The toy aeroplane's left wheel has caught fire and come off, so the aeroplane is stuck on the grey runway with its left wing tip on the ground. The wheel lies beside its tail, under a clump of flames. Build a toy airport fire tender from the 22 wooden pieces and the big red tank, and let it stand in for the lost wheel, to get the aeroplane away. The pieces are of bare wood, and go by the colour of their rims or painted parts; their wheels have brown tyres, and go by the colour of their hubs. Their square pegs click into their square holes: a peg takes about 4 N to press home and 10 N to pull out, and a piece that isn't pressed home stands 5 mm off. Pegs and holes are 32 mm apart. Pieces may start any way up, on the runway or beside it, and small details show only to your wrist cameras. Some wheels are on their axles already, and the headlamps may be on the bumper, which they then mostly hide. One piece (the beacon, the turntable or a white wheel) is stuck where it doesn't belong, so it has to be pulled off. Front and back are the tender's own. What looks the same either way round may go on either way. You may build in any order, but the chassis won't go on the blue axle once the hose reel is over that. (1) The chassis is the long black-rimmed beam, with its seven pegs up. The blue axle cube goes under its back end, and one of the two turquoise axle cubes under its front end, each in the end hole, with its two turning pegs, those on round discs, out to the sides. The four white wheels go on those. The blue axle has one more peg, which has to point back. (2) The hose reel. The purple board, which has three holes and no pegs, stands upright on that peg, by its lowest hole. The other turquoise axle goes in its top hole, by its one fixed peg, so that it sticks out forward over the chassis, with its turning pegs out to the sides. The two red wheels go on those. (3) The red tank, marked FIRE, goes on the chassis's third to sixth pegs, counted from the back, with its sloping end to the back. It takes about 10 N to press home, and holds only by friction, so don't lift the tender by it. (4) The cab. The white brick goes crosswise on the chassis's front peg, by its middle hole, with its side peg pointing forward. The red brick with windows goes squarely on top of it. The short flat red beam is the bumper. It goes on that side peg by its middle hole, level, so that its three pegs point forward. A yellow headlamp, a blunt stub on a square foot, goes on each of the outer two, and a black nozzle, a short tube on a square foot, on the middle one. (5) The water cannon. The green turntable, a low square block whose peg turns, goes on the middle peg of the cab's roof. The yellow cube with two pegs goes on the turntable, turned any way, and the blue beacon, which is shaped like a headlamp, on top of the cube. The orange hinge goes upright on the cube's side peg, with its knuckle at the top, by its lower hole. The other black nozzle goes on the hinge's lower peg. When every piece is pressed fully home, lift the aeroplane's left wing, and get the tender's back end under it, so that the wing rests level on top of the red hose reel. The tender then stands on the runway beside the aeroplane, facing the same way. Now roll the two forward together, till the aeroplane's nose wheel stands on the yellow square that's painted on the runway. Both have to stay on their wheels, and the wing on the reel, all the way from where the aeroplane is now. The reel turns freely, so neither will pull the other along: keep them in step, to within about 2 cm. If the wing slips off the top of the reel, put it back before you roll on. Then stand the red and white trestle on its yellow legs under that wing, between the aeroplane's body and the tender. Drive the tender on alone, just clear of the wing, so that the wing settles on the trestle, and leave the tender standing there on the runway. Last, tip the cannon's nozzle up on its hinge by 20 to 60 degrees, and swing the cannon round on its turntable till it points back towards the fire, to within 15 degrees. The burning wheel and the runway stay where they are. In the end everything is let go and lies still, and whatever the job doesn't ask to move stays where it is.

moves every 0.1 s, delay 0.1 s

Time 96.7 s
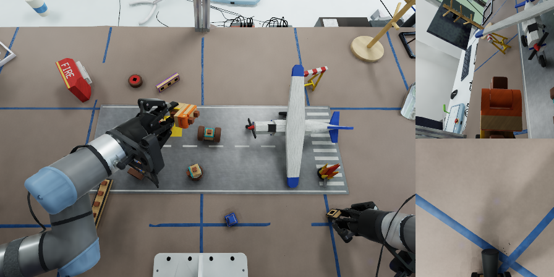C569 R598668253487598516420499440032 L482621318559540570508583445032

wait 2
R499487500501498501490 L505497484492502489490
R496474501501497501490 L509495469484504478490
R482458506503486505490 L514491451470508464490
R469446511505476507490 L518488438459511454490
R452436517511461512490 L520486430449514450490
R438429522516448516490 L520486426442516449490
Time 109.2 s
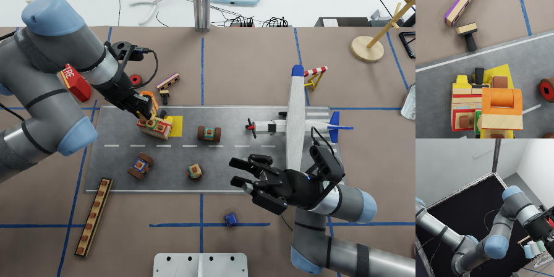C569 R513601275406473521503554584049 L455639322524597490593474472032

R474526541527514474500 L441487500
R466535555538519462500 L419483500
R462540563546519453500 L408480499
R460542567551518446500 L404479499
R460542568553513441500 L418482498
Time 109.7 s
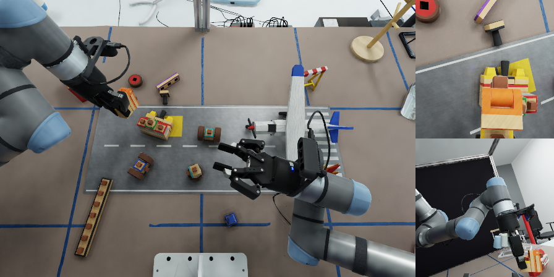C569 R503611288405497532531517594049 L435635323524597490593474472032

R461542568554508438500 L432485498
R462541567552501435500 L455490498
R463540566550496433500 L472494499
R463539566547490431500 L485496499
R464538565544485430500 L493498499
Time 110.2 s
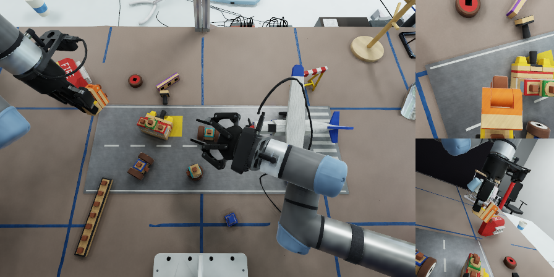C569 R491624309419536546522446581049 L418632323524597490593474472032

R463538564540479429500 L497499499
R463537564536475428500 L498499499
R463538564531470428500
R463538564526467428500
R462538565520462428500
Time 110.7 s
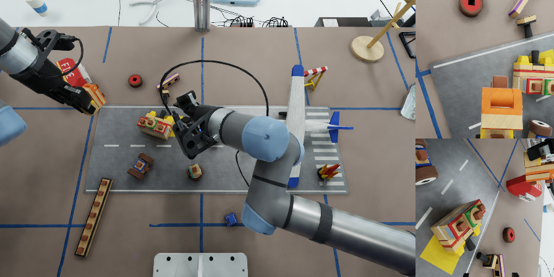C569 R479637328448569551454427551049 L418632323524597490593474472032

R461539566515459428500
R460538566509459432500
R460537565504459436500
R466530555500466449500
R472524545498473460500
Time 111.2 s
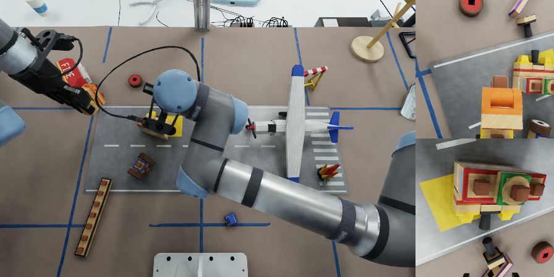C569 R467650348485587547403477512049 L417631322524597490593474472032

R482514530498482474500
R490508519498489485500
R495503510499494492500
R498500506499497496500
R499499503
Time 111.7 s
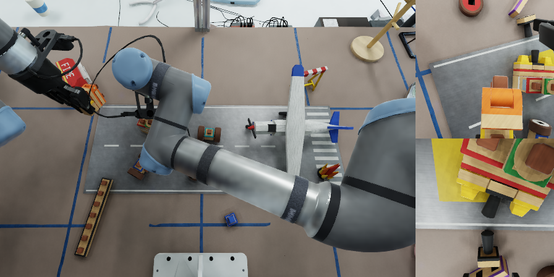C569 R463654355498590544400499497049 L417631322524597490593474472032

R499499502
R499499501
R499499501
R500498501
R500498501
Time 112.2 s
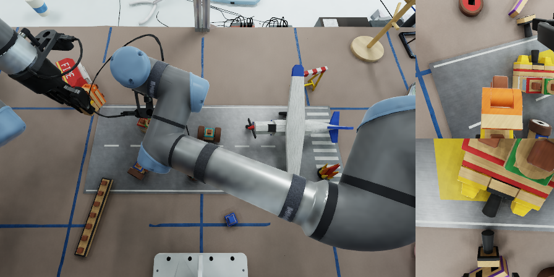C569 R463654355498590543400500497049 L417631322524597490593474472032

R500498501
R499498501
R499498501
R499498501
R499498501
R500509502
R500519502
R500529505
R500536507
R499535507
R499533507
R499523505
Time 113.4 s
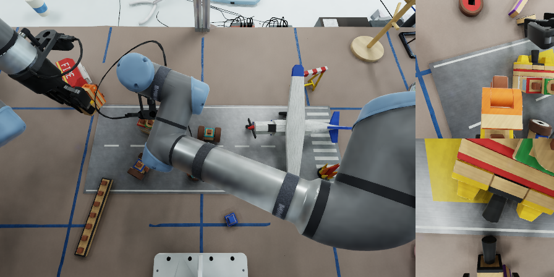C569 R463662358498590543400500497049 L418631322524597490593474472032

R499516503
R499509501
R499506499
R499503498500499499460
R499502498500499499460
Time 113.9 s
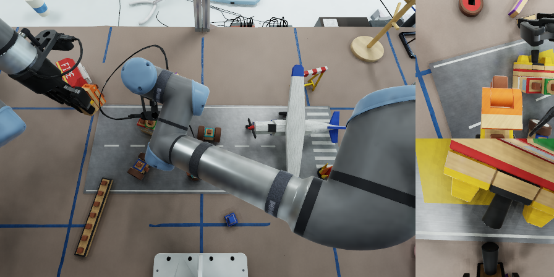C569 R463666359498590543400500497049 L418631323524597490593474472032

R499502498500499500460
R499502498
R499502497500500500467
R499502497500500500469
R499503497500500500469
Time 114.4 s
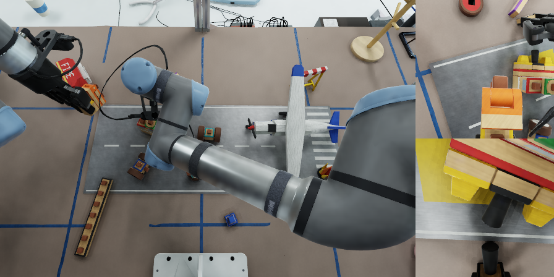C569 R463665359498590544400500496031 L418631323524597490593474472032

R500503497500500500469
R500503498
R500502498
R500502498
R500503498
R500503498
R500503498
R500503498
R500502498
R500502497
R500502497
R500502497
R500502497
R500502498
R501503498
R501503499
R502502499
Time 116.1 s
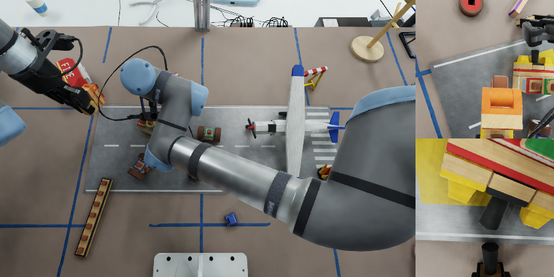C569 R462665359498590544400500496031 L418631323524597490593474472032

R502502499
R502502499
R501502499
R501502499
R501502500
R502489497500501500490
R503476495500501501490
R507464484501504506490
R511454475502507512490
R518447462503512520490
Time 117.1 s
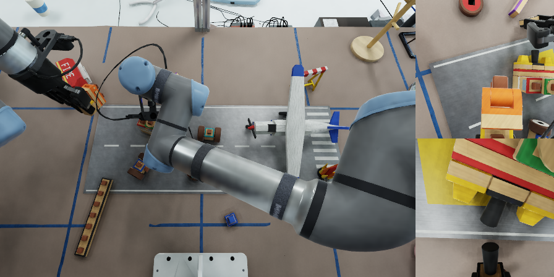C569 R463660356496590544400497498031 L418631323524597490593474472032

R523442451504516526490
R527438437503520535490 L513497494501508495490
R531434429502523541490 L526494488502515491490
R534432421499525548490 L547489478506531481490
R535430417497526552490 L564486469509544472490
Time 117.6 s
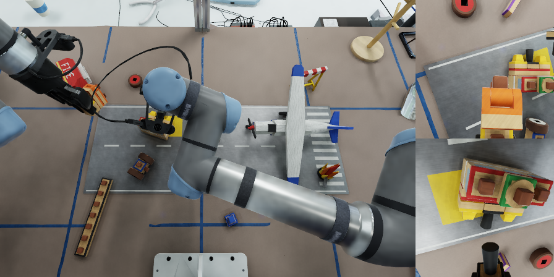C569 R470643340477584550408465516031 L421630321528595490589470465032

R536430414493526556490 L575483464515554465490
R537431412490526559490 L581481460519560460490
R538432411485524561490 L581480459524560457490
R538433410482522563490 L579480459528559456490
R538435410478518564490 L576480460532556454490
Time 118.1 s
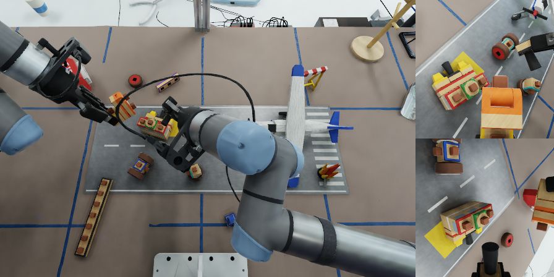C569 R480623313445564554451423541031 L445625311555582482539456419032

R539436409474516564490 L575480460535553453490
R539437409470511564490 L576480460539549452490
R540438409468508564490 L577479459543546450490
R539442415467504560490 L580479459547541448490
R537447421468501556490 L582478458550538446490
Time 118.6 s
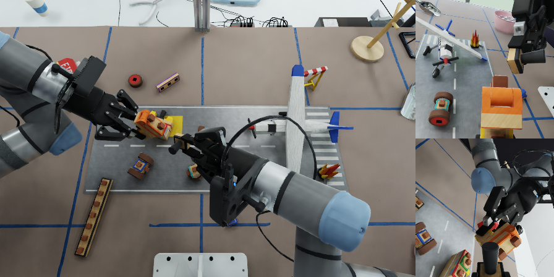C569 R491604286419532549511426567031 L468619300578556473474490404032

R532458436473498545490 L581478459549531448490
R527467450478497535490 L579478460547526451490
R519478467486497523490 L566481466538518460490
R512487480491498514490 L554484472530513469490
R506493490495499508490 L536489481519508480490
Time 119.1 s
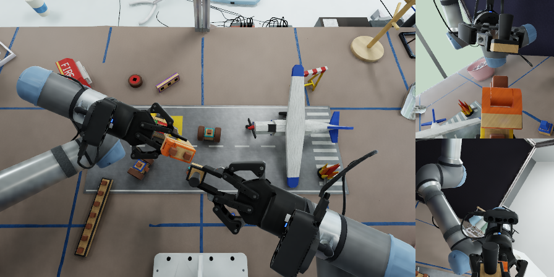C569 R499593269410509543534453582031 L491613288591527468459551424032

R503496495498500504490 L522493488511504488490
R501498498 L512496494506502494490
L506499497503501497490
L503500498
L502500499
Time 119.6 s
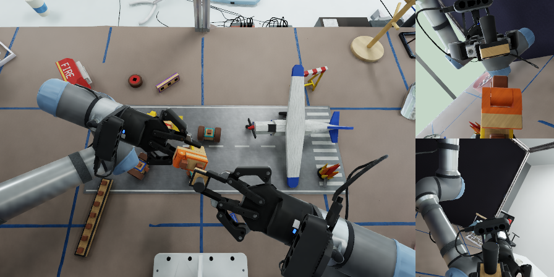C569 R500592268410507543536456583031 L496611286592521467462562431032

hold
hold
R499505505500499501490
R498509509500499502490
R498511512
R498511514
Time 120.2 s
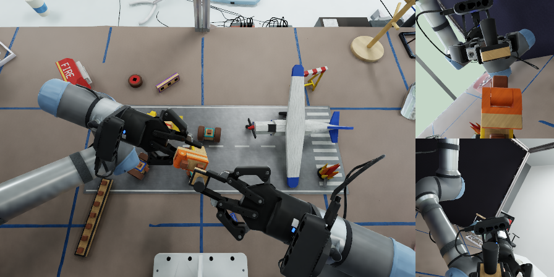C569 R500594269410506542536456583031 L496611286592521467462562432032

R498510513
R498508512
R498507510
R498506509
R500505505
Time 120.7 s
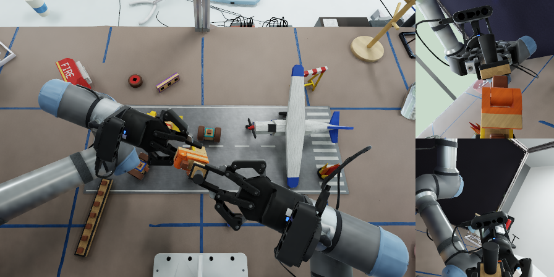C569 R499597272409505542536457583031 L497611285592521467462562432032

R501505502
R502504500
R502503499
R502504499507499504490
R501504499514497506490
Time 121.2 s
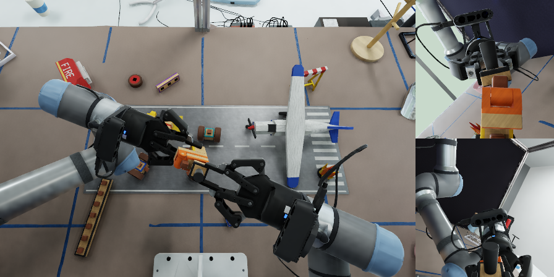C569 R499598273409505542536456583031 L497611285592521467462562432032

R501505499520496509490
R500504500524495510490
R500504501525495510490
R500504501524495509490
R500503502519496507490
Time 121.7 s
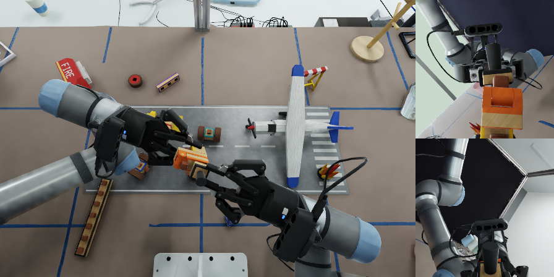C569 R499599273408487537537443573031 L497611285592521467462562432032

R500502502514497505490
R500501502508498503490
R500500502505499502490
hold
hold
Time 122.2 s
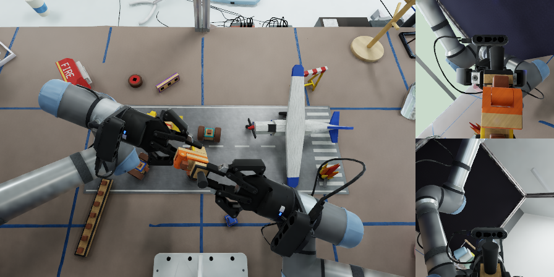C569 R499600273408479533538436567031 L497611285592521467462562432032

hold
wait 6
R499502501
R499503503
R499504504
R499505505
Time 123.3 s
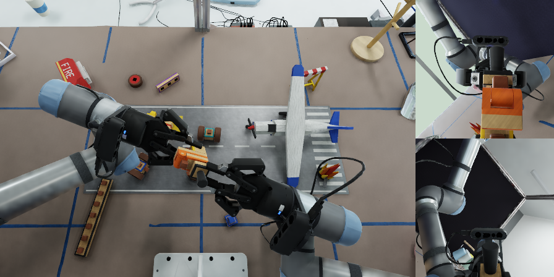C569 R499600274408479533538436567031 L497611286592521467462562432032

R499505505
R499505505
R499504504
R499503503
R500503502
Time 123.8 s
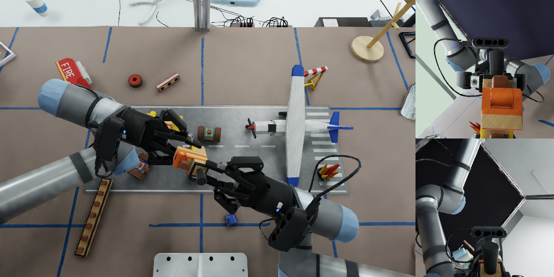C569 R499601275408478532539436567031 L496612286592521468462562431032

R500503502
R500503502 L501499498
R500503502 L501499498
R500502502 L501499498
R500502501 L501499498
R500502501 L501499498
R500502501 L501499498
R500502501 L501499498
R500502501 L501499498
R500502501 L501499498
R500502501 L501499498
R500502501 L501499498
R501501500 L501499498
R501500499 L501499498
R501499498 L501499498
R502498497 L501499498
R502498497 L501499498
R502498497 L501499498
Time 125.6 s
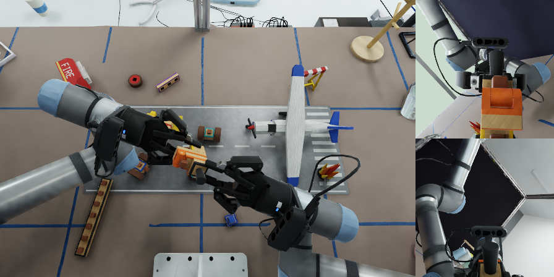C569 R499601275408479533538436566031 L496611286592521468462562432032

R501499497
R501500498
hold
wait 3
R500500499500500500517
R500500500500500500517
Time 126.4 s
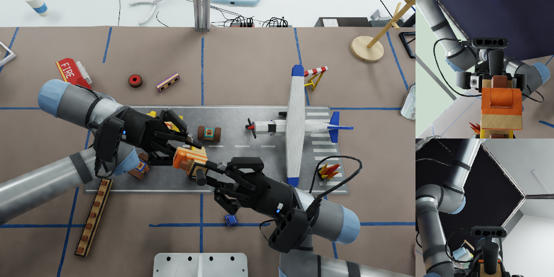C569 R499601274408479533538436567031 L496611285592521467462562432032

R510502497500500500517 L490506510489496510490
R520505494500500500517 L480512519479492521490
R532508489500500500511 L468517530466485535490
R541510486 L459519539456478545490
R540510486 L454520542450470551490
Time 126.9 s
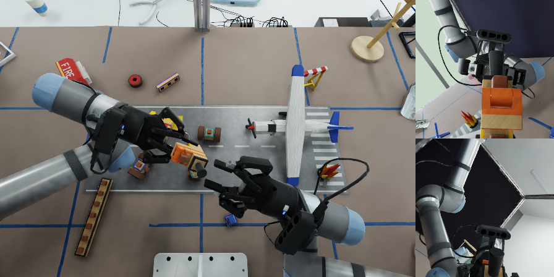C569 R504602273408478533539436566048 L492615289589533468457540419032

R536509487 L451520543447464555490
R525506491 L451520543449458555490
R516504494 L451520542451453554490
R508502496 L451521541455448553490
R504501498 L450522541459443552490
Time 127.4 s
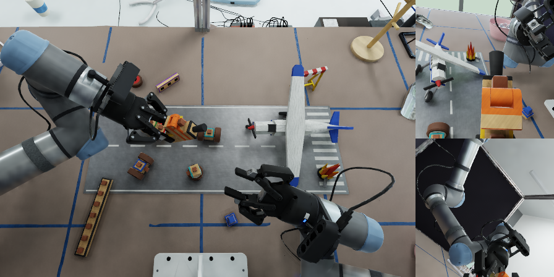C569 R513604270408478533539436566048 L479621302572565475491473404032

L449526541463438551490
L448529542467434550490
L447535542473433547490
L446540542478432545490
L454538537485444536490
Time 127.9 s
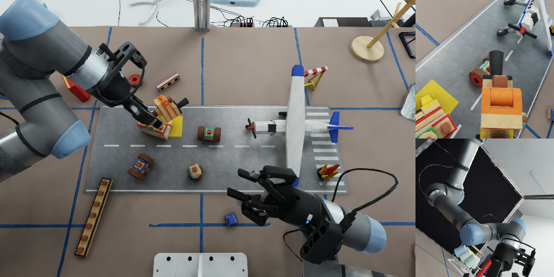C569 R514604269408478533539436566048 L464631314543589485567458439032

L462535531490455528490
L474525521495470518490
L484517513497482511490
L491510507499490506490
L496505504500495503490
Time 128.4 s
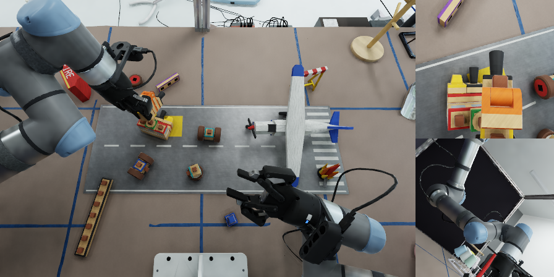C569 R513604269408479533538436567048 L455639321526596490592473472032

L498502503
L499501502
hold
hold
hold
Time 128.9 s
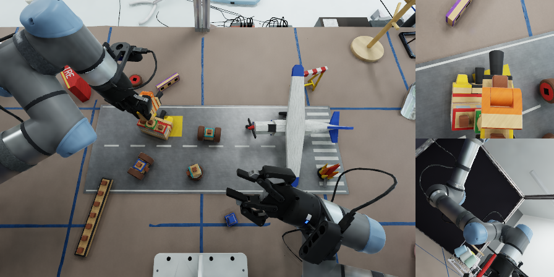C569 R513604269408479533539436567048 L455640322524597491593474474032

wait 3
L500508500
L500516500500499500490
L500518500
L500517500
L499514499
L499512499
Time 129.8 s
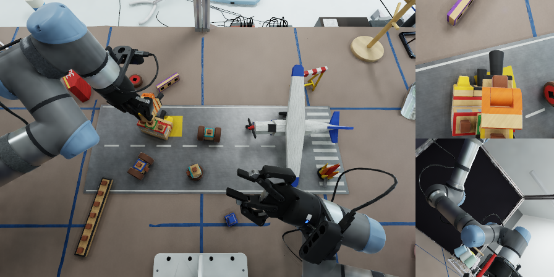C569 R513604269408478533539436567048 L455644322524597491593474475032

L500508497
L501505495
L502503494
L502502493
L502501494506500503490
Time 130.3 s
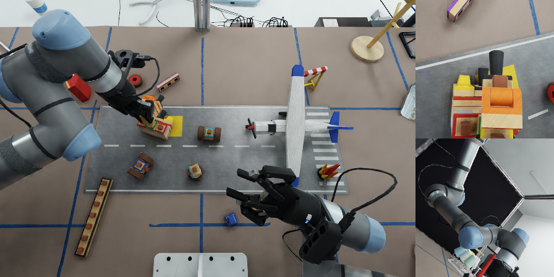C569 R513604269408479533539436567048 L455646321524597491593474475032

L502502495513500506490
L501503496519500509490
L501503496524500511490
L501503496524500511490
L500503496523500511490
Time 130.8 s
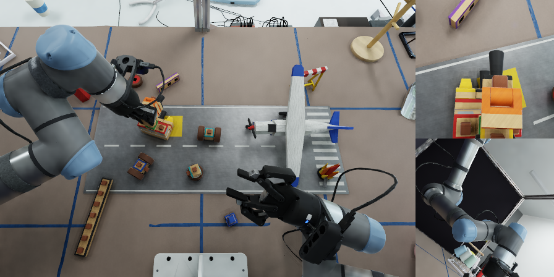C569 R513604269408479533539436567048 L456646320517598508595486471032

L500503498518500509490
L499503499513500506490
L499502500508500504490
L499501500504500502490
hold
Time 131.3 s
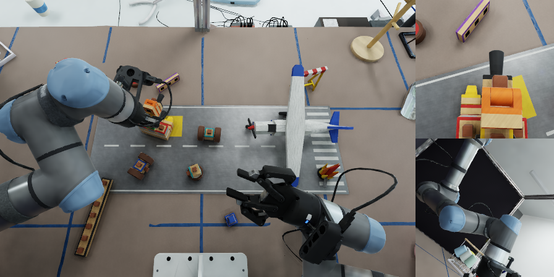C569 R513604269408479533539436567048 L456647320510597523595498470032

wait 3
L499502499
L499504499
L499505500
L500506500
L500506500
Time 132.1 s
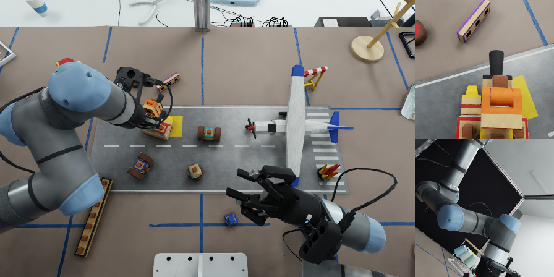C569 R513604269408479533539436567048 L456648320509597524595498470032

L500506500
L500505500
L500504500
L500504499
L499503499
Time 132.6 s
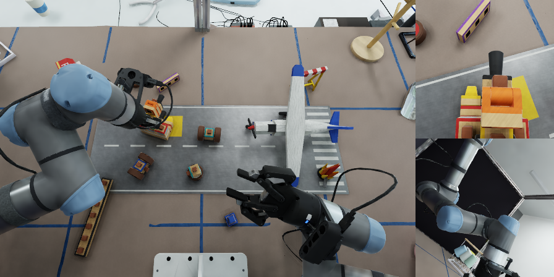C569 R513604269408479533539436567048 L456648320510597524595498470032

L499503499
L499503499
L499503499
L499503499
L499503499
L499503499
L499503499
L499503499
L499503499
L499503499
L499503499
L499501500500500500517
L500500500500500500517
R502514496496500490500 L499490498500500500517
R504528491493500479500 L498479495500500500517
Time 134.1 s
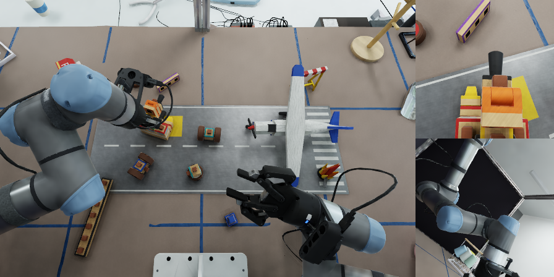C569 R513604269408479533538436567048 L456649320509597524595498470038

R506543486488500465500 L498473494500500500511
R508554482484500454500 L498470494
R510558481482500448500 L498477496
R512560480480500444500 L498484498
R514559480480500444500 L499490499
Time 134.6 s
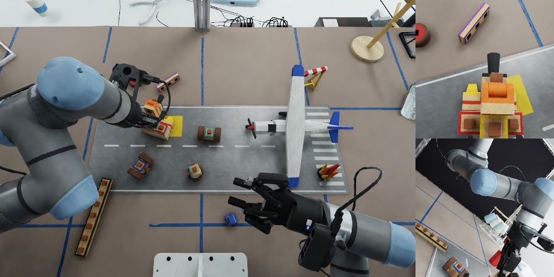C569 R514618265408523533511436576048 L456642318509597524595498470049

R515557480480501444500 L499494500
R516555481481501445500 L499497501
R517552482481501446500 L499498501
R517551482481501446500 L500498502
R516549482481501447500 L500498502
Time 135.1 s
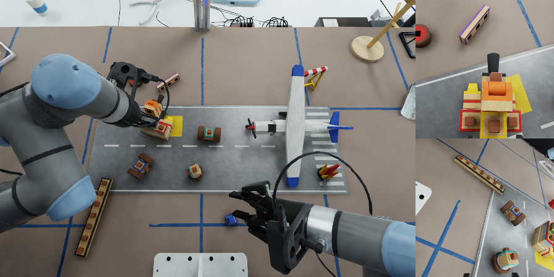C569 R517636259438575522478456587048 L456641318509597524595498470049

R516551481481501446500 L500498502
R517552481481501446500 L500499501
R515546482484501452500
R514541484486501459500
R510528488491501472500
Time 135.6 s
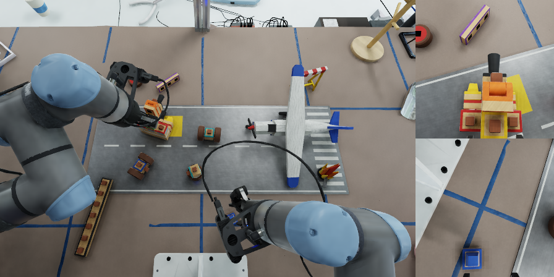C569 R522652254486599506464489593048 L455641318509597524595498470049

R506517493494501483500
R503508496497500491500
R501504498498500496500
hold
hold
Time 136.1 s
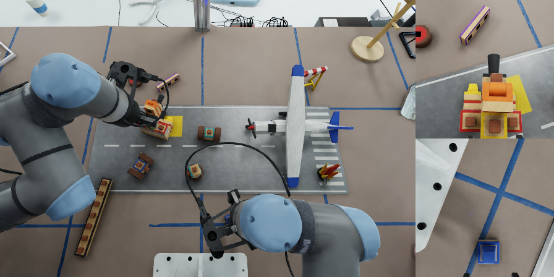C569 R523656252501600501464499593048 L456640318509597524595498470049

hold
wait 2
R496509499
R492519497
R490528496
R490535495
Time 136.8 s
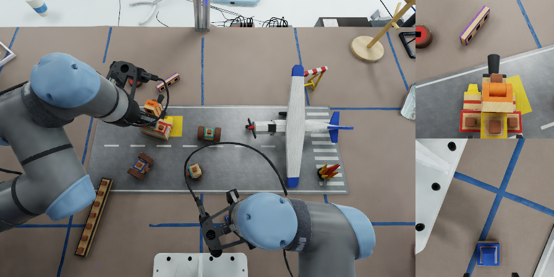C569 R522659252501600500464500593048 L456640318509597524595498470049

R492535495
R495533497
R497524497
R498516498
R499509498
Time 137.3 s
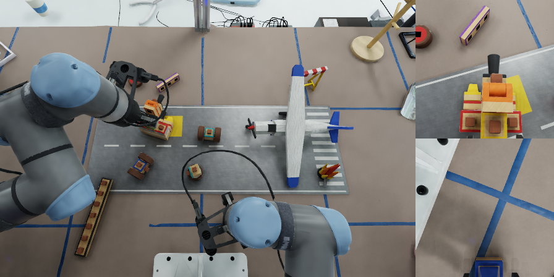C569 R520668251501600500464500593048 L456640318509597524595498470049

R499504498
R499502498500500500460
R500501499500500500460
R500501499500500500460
R500500499
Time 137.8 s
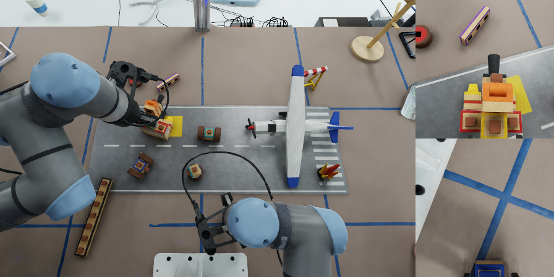C569 R520669251501600500464500593033 L455640318509597524595498470049

R500500499500500500467
R500500499500500500469
R500500499500500500469
R500500499500500500469
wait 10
R498488502500501500490 L488489500
R496475503501502500490 L477478500
R484462516501513498490 L451466501
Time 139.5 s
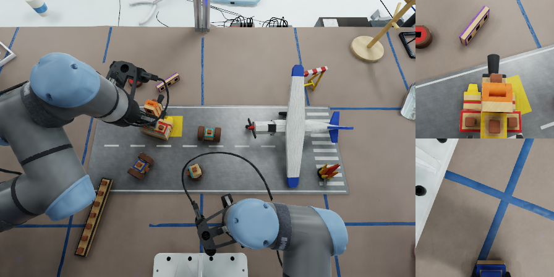C569 R520668251501600500464500593031 L455639318510597524595498470049

R471452530502523497490 L428458502
R455447546504539496490 L408459501
R443444558506552495490 L395462501
R435445568508564494490 L386473500
R429446574510573494490 L382482500
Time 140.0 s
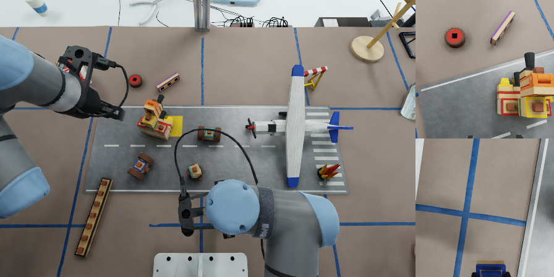C569 R509654262506600503498498600031 L430628319509597524595498470049

R425449578512579494490 L387497499
R423451580514582495490 L394508499
R421455582516584496490 L415515499
R420458583518586497490 L433519499
R418463584521586498490 L455516500
